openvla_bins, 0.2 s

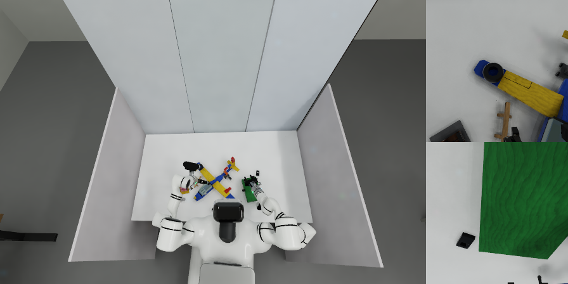R 235 238 1487, -19 -35 92, -95 32 -8, 33. L -81 253 1455, 24 18 95, 94 20 -27, 62. Camera 1522, -2 -46 -89

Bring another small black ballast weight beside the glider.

167 109 151 122 148 178 139 128 128 128 128 128 128 255
